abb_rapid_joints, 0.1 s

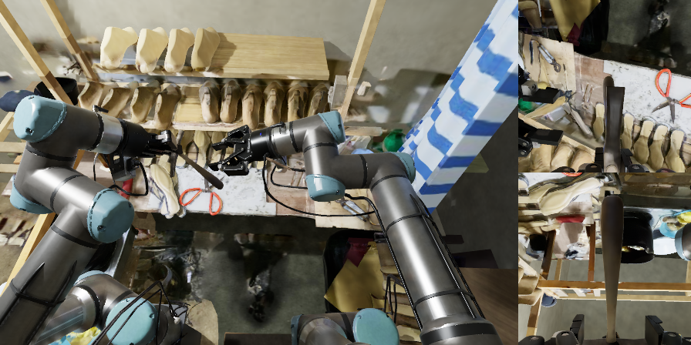R joints 96 -105 113 -111 -24 -75, 363 109 437, 0 92 -39, -100 0 1, 59. L joints 64 -125 111 -112 -103 -37, 361 206 462, 42 -45 -79, 0 87 -50, 18. Camera -91 -33 1047, 56 4 -83, 4 -100 -1
T_ROB_R: MoveAbsJ [95.6,-104.9,113.3,-111.5,-23.7,-75.4], vmax, fine, tool0;
T_ROB_R: g_MoveTo 59.4;
T_ROB_L: MoveAbsJ [63.9,-125.3,110.7,-111.6,-102.8,-37.2], vmax, fine, tool0;
T_ROB_L: g_MoveTo 18.0;

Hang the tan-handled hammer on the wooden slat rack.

T_ROB_R: MoveAbsJ [95.3,-105.1,113.1,-110.5,-23.5,-76.1], vmax, fine, tool0;
T_ROB_R: g_MoveTo 59.5;
T_ROB_L: g_MoveTo 0.2;
